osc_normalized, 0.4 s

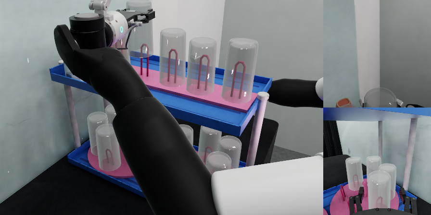R 620 -166 168, 63 78 1, 78 -63 0, 70. L 586 -19 489, 25 -97 0, -97 -25 -1, 53. Camera 165 589 631, 44 -75 -49, -86 -50 0

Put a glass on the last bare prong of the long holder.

[-0.001, 0.031, -0.075, 0.004, -0.006, -0.015, -0.99, 0.002, 0.002, -0.182, 0.002, -0.002, 0.001, -0.18]
